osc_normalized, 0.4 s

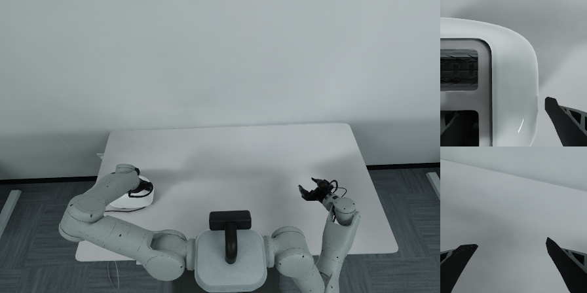R 363 -408 181, 77 30 -56, 38 -92 4, 82. L 374 436 129, 17 1 -98, 2 -100 -1, 71. Camera -137 18 1308, 55 0 -84, -3 -100 -2

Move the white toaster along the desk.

[0.000, 0.000, 0.000, 0.000, 0.000, 0.000, -1.00, -0.011, -0.009, -0.010, -0.011, 0.013, 0.006, 0.91]
